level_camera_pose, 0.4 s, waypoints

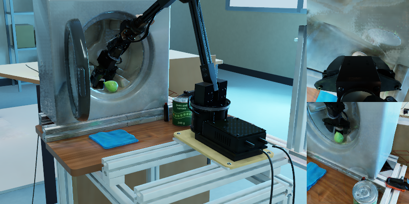R -170 257 1147, -51 83 22, 54 12 83, 47. Camera 392, 0 27 96, 100 0 0
R457564537449583522554512583047

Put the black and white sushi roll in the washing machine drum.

R464551532448579531557505582047
